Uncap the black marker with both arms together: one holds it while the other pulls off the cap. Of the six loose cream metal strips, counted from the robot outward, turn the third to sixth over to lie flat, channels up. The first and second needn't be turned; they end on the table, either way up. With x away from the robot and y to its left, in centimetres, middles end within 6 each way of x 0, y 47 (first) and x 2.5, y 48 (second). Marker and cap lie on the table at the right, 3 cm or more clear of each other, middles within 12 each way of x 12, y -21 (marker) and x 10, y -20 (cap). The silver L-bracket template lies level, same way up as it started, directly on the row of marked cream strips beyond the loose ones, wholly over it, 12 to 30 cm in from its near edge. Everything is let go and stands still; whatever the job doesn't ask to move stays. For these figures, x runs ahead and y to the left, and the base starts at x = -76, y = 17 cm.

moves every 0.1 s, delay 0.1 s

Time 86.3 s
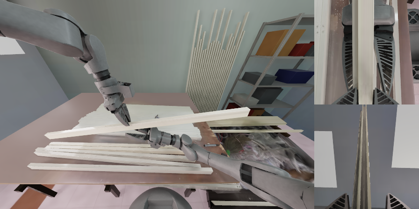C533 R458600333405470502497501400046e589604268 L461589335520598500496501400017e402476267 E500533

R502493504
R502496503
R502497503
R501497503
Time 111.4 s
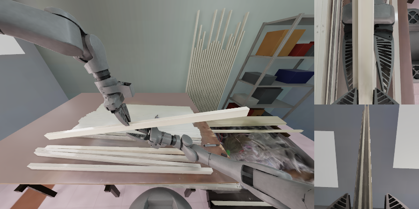C533 R458601333405470504496500400042e589604267 L461589334520598500496501400017e403474267 E500533

R502492504
R501493504 Le504496499
R501495503 Le504496499
R501495503 L500499502
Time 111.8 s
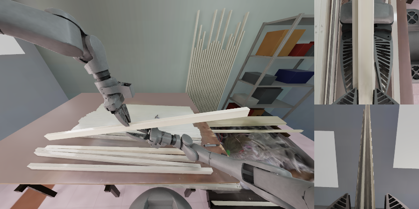C533 R458600334405470504496501400042e590603268 L461590334520598500496501400017e404474267 E500533

R501496503
R500497502
R500498501
hold
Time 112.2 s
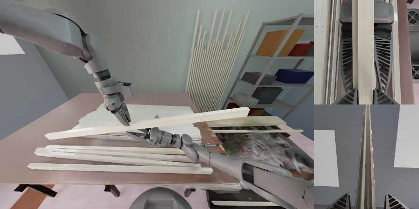C533 R459599334405469504495501400042e590603268 L461589335520598500496501400017e404473267 E500533

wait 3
R500499500500500500460
R500500500500500500460
R500501500500500500478
R500501500500500500480
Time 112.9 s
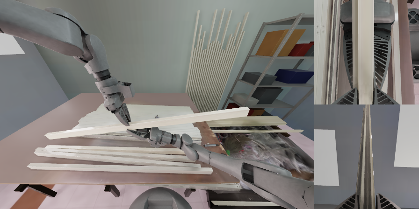C533 R458599334405469504495501400021e590603268 L461589335520598500496501400017e404473267 E500533

R500501500500500500480
R500500500500500500481
L500500499500500500525
L500500499500500500525
L500500499500500500522
L500500499500500500505
